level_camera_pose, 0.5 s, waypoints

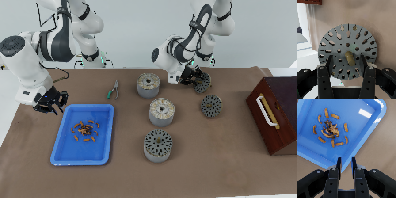R -370 662 419, 0 100 1, -84 0 -55, 21. L 318 781 722, 79 61 9, -60 79 -10, 51. Camera 865, 2 80 60, 100 -3 0
R407666355500600501416500445021 L580695430579561509440579490051

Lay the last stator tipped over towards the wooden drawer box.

R408666355500600501416501445022 L553670408557581490418557496050
